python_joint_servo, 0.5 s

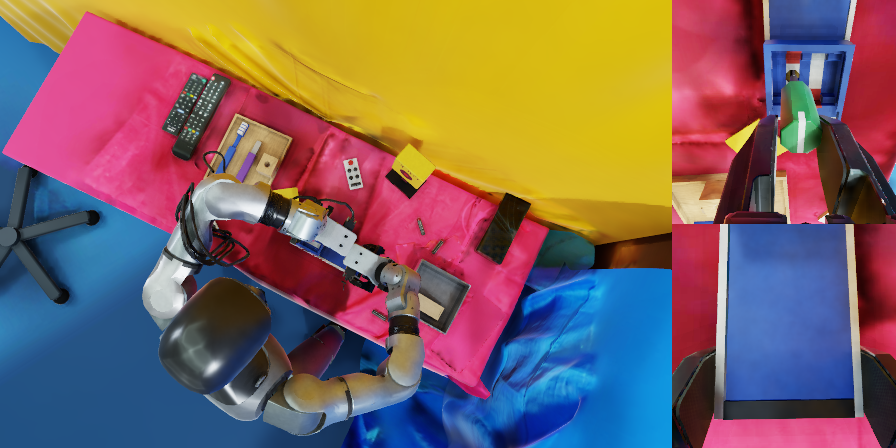R joints -66 -47 72 22 26 0 56, 265 -70 17, -11 57 -81, 99 16 -2, 66. L joints -120 32 -105 3 -88 67 -20, 256 45 102, -2 1 -100, -99 -16 1, 20. Camera 184 -74 1131, 11 8 -99, 62 -78 0
right.servo_j([-1.145, -0.826, 1.260, 0.386, 0.455, -0.004, 0.976])
right.gripper.move(0.066)
left.servo_j([-2.095, 0.553, -1.841, 0.045, -1.542, 1.163, -0.341])
left.gripper.move(0.020)

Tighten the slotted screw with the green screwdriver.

right.servo_j([-1.145, -0.826, 1.260, 0.386, 0.455, -0.003, 0.976])
right.gripper.move(0.026)
left.servo_j([-2.106, 0.561, -1.889, -0.027, -1.366, 1.066, -0.475])
left.gripper.move(0.000)
